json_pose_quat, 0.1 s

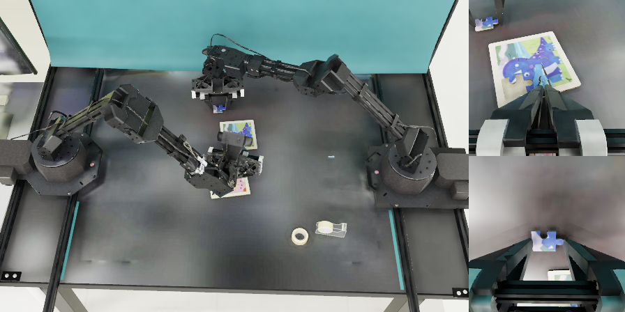R 240 50 14, -1 -2 -100, 7 -100 2, 35. L 86 -17 16, 89 -19 -42, -19 -98 3, 0. Camera -773 -23 1254, 56 1 -83, 3 -100 0
{"right": {"position": [0.240, 0.050, 0.014], "rotation": [0.009, 0.999, 0.034, -0.007], "gripper": 0.035}, "left": {"position": [0.086, -0.017, 0.016], "rotation": [0.064, 0.840, -0.074, 0.534], "gripper": 0.000}}

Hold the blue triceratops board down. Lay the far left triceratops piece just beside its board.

{"right": {"gripper": 0.000}, "left": {"position": [0.083, -0.010, 0.004], "rotation": [0.051, 0.845, -0.081, 0.525]}}
